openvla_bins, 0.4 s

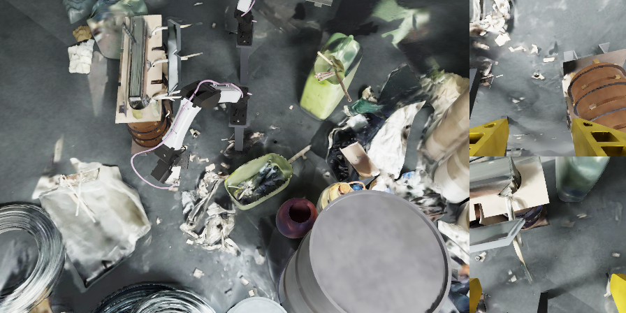R -221 -833 1586, -49 36 79, 9 -88 46, 94. L -244 18 1529, -8 7 99, -99 -13 -7, 47. Camera 1759, 0 -45 -89

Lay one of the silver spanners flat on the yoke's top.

128 128 128 128 128 128 255 168 148 137 122 128 141 126
